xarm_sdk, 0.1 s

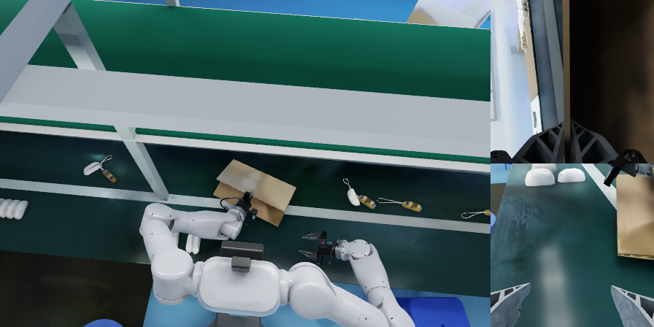R 229 -264 125, 19 83 -52, 97 -22 0, 59. L 469 -14 111, 86 -35 -37, -34 14 -93, 3. Camera -104 -5 1395, 50 2 -87, 9 -100 2
right.set_servo_cartesian([228.8, -263.8, 125.2, 179.6, -59.0, 77.4])
right.set_gripper_position(609)
left.set_servo_cartesian([468.8, -13.7, 110.9, -111.8, -0.3, -112.3])
left.set_gripper_position(34)

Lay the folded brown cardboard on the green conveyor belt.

right.set_servo_cartesian([228.8, -263.6, 125.3, 179.6, -58.9, 77.4])
right.set_gripper_position(617)
left.set_servo_cartesian([489.3, -9.9, 110.8, -111.9, -0.3, -107.0])
left.set_gripper_position(0)
